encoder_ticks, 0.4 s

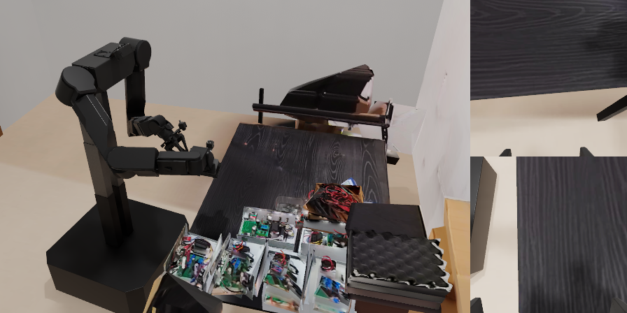R joints -57 22 50 -54 -54 77 65, 618 -111 187, -7 46 -89, 99 13 -1, 69. L joints -1 7 -45 112 -22 43 -72, 453 -5 187, 74 -5 -67, 4 -99 13, 37. Torso joints 40. Base. Camera 1262 -1375 1244, -32 76 -56, 92 38 0
1401,2300,2619,1436,1437,2924,2792,69,2033,2129,1537,3326,1799,2538,1234,37,40,0,0,2048

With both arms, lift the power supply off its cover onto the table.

1401,2300,2619,1436,1437,2924,2792,70,2033,2129,1537,3327,1799,2538,1234,37,40,19,-8,2048
